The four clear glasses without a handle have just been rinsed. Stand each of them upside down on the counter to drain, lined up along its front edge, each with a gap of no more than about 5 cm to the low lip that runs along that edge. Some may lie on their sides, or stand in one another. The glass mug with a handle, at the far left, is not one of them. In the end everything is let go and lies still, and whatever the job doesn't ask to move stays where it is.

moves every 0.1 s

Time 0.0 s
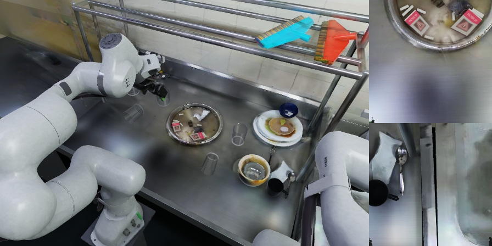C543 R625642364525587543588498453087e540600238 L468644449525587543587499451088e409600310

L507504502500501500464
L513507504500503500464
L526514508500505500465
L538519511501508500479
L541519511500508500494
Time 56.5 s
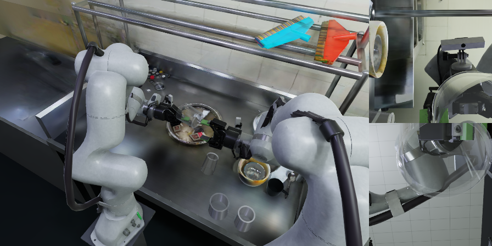C543 R513676434412502547500600497087e570581329 L504689461594502465502400501007e441591416

R492498512503503500500 L505487491498498491493
R493498511503503500500 L504487494499498492493
R494498510503503500500 L503487497500497493493
R495498509503503500500 L502487498501497493493
R495498508503503500500 L502486499501497493493
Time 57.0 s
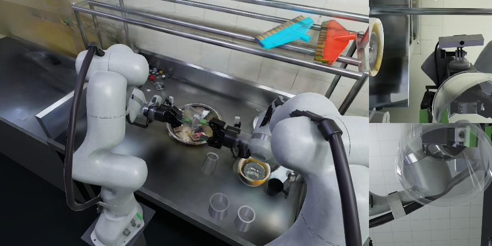C543 R512676435412502547500600497087e569582329 L505689459594500465501400503007e441592417

R495498508503503500500 L502486498501497493493
R496499506502502500500 L502486498501497493493
R497499506 L502486498501497493493
R498499506 L502486498501498493493
R498499506 L502486498501498493493
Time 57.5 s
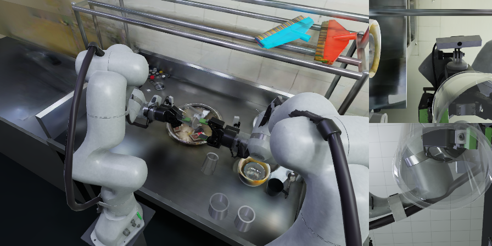C543 R511676436412501547500600498087e569582329 L505688459594498465499400503007e441592417

R498499505 L501489498501498495493
R499499505 L501491499501498496493
R499499504 L502491498501498496493
R499499503 L502491498501498496493
R500499503 L502491498501498496493
R500500503 L501491498501498496493
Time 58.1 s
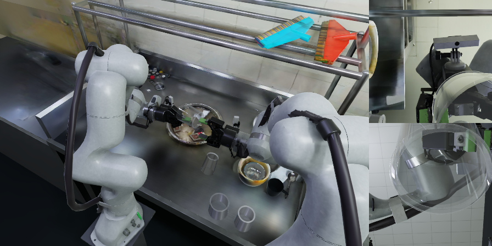C543 R511676436412501548500600498087e569582330 L505688459594497466498400503007e441592417

R500500503 L501491498501498496493
R500500503 L501492498501499497493
R500499503 L501493499
R500499503 L501493499
R499499503 L501493499
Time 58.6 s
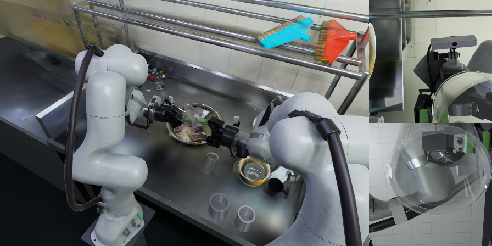C543 R511676436412501548500600499087e569582330 L505687459594496466497400503007e440592417

R500500502 L501493499
R500500502 L501493499
L500494499
R500500502 L500495499
R500499502 L500497499
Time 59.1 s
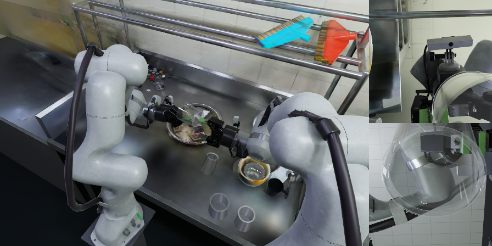C543 R511676437412500548500600499087e569582330 L505686459594494466495400502007e440592417

L500497499
L500498499
L500498499
L500498499
L500498499
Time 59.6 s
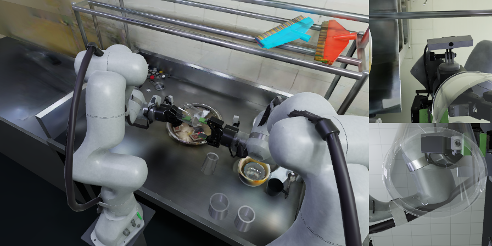C543 R511675437413500549500600499087e569582330 L505686459594494466495400502007e440592417

L500498499
L500498499
L500498499
L500498499
R496502504500498499500 L500498499
R493503508500495499500 L500498499
R483504517500494499500 L500498499
R474506523499493499500
R471508527498494499500
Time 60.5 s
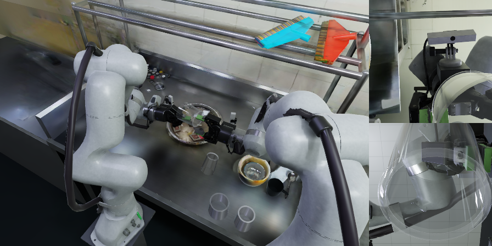C543 R507675442412500547501600502087e567584333 L505685459594494467494400502007e440591416

R473508527497495499500
R480506521497496500500
R494503518497497500500
R504501514497498501500
R510500512497498501500
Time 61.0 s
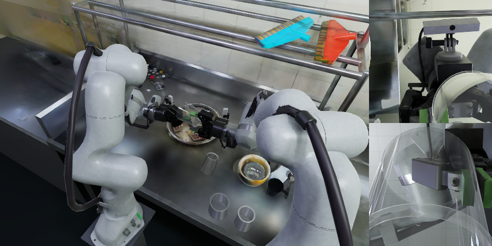C543 R502677450411501545502600502087e565588339 L505685459594494467494400502007e440591416

R511499509497498501500
R512500508497498501500
R512501506497498500500
R511501505497497500500
R511501505497497500500
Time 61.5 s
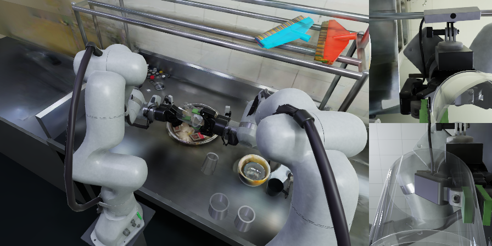C543 R504677453411501546502600502087e566589341 L505685459594494467494400502007e440591416

R510501504497497501500
R508501502497497501500
R506501499497497501500
R504501497497496501460
R504501497497496501460
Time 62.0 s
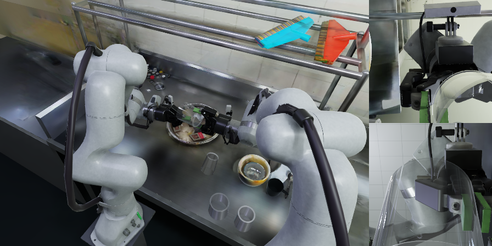C543 R506676455411501546502600502084e566590342 L505686459594494467495400502007e440591416

R504501497497496501460
R504502496497497501460
R504502496497497501460
R504502496497497501460
R504502496497497501490
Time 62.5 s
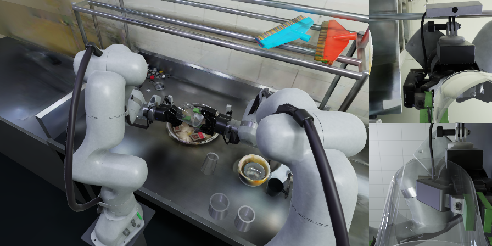C543 R506676455411501546502600502082e566590342 L505686459594495467495400502007e440591416

R504502496497497501490
R503502496497497500490
R502502497498497500490
R501503498 L498499502
R500503498 L497500502
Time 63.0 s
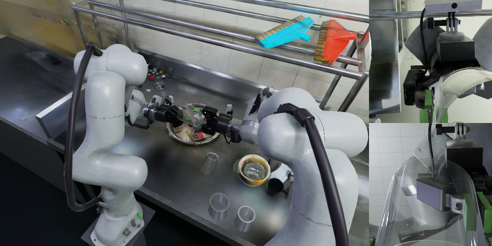C543 R506676454410501544501600500082e567590342 L506686458594494467495400502007e440591416

R500503498 L497500502
R500503497 L498500502
R500503497 L498499502
R500503497 L498499502
R500503497 L498499502
R500503497 L498499502
R500503497 L498499502
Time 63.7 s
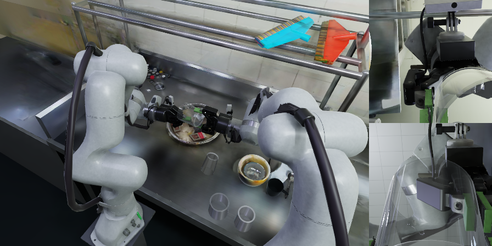C543 R506676454410501543501600500082e567590342 L506686458594494467495400502007e440591416

R500503497 L498499502
R500503497 L498499502
R500503497 L498499502
R500503497 L498499502
R500503497 L498499502500500500531
R501502497 L498499502500500500531
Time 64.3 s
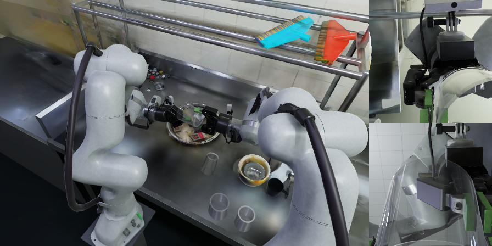C543 R506677454410502543502600500082e567590342 L505686458594494467494400502012e440591416

R501503497 L498499502500500500531
R501500500 L500501502500500501521
R501495502 L502502500500500501510
R501492503 L503503499
R501492503 L503503499
R501492503 L503503499
R501491503 L503503499
R501491503 L503503499
R501491503 L503503499
R501491503 L503503499
R506492497 L499503504
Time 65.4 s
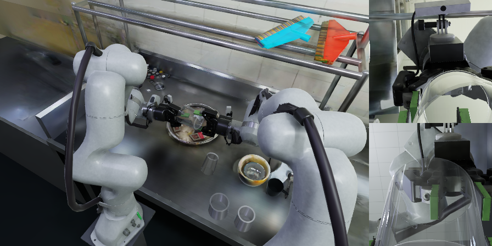C543 R506679453409503541502600498082e568591343 L504685459594494467494400502038e440591416

R511492491 L494503508
R511497482498501495490 L483503518
R510501472495500489490 L473503528
R508501473495500489490 L473503525
R505505471493500486490 L464502525500501499540
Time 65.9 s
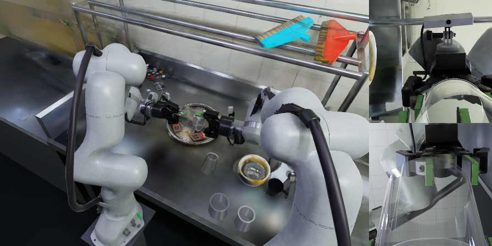C543 R509680449409510541509599495082e568588339 L500685466595496469496400501038e438592418

R501507471493500485490 L458502522499502498540
R496502473493499485490 L456506517499503499540
R491497474494498485490 L452510512499503499538
R490494475494498484490 L450512507499503499526
R490493476494498485490 L451513503499503499514
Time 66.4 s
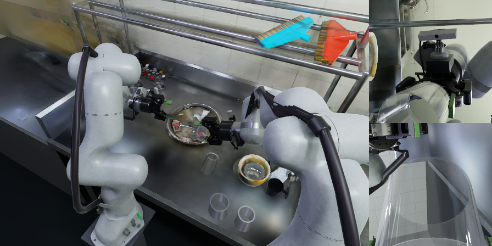C543 R510688441413534536530594485082e566583332 L485683473595495470495400501086e433595421

R490495472493498483490 L450512502499503499500
R490497469492497481490 L450512501499504499500
R492494475494498486490 L464511499499504499500
R491495474494498485490 L471511498500504499500
R492498472493498483490 L477512497500504499500
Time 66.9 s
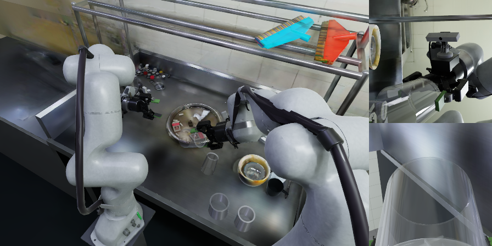C543 R509692432422556527552583478082e564580325 L470683475595495470496400502088e428598423

R493503468492498480490 L484511496500504499500
R491504465491498478490 L488511495500503499500
R491505463491497478490 L492511494500503499500
R492506462491497478490 L494511493500503499500
R494509462492498478490 L494510493500503498500
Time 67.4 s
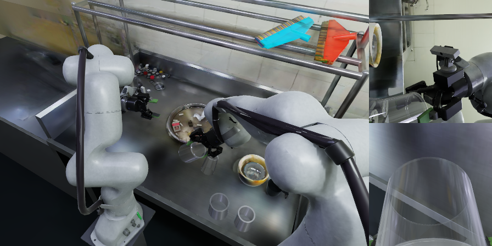C543 R508700420442580512575559470082e562578319 L468683475595496469496400502088e427599424

R496511462492498478490 L494510493500503498500
R496513462492498478490 L495509495
R497514462492497479490 L495508495
R497515463492497479490 L496507496
R497516463491497479490 L496506496
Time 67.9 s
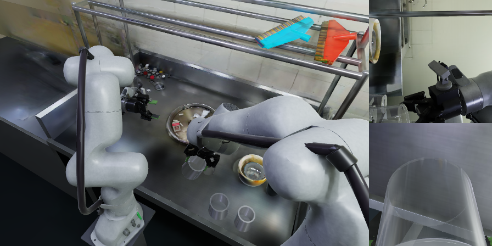C543 R509708407467594500590531469082e560577318 L468684474595495468495400503088e427600425

R496520463491497479490 L497505497
R495525465490497480490 L497504497
R494521475493498486490 L497504497
R493527481495499490490 L497504497
R494531487496499492490 L497504496
